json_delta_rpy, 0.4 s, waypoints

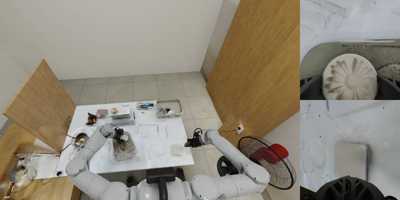R 342 -263 91, 11 61 -79, -14 -77 -62, 0. L 481 249 42, 15 -44 -88, -95 -31 -1, 64. Camera -76 45 1201, 64 -4 -76, -8 -100 -1

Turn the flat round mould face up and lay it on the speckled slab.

{"right": {"position": {"x": -0.2, "y": 0.0, "z": 0.2}, "rotation": {"roll": 0.1, "pitch": 0.0, "yaw": 0.0}}, "left": {"position": {"x": 0.6, "y": -1.0, "z": -4.5}, "rotation": {"roll": -0.2, "pitch": 0.1, "yaw": -0.1}, "grip": 1.00}}
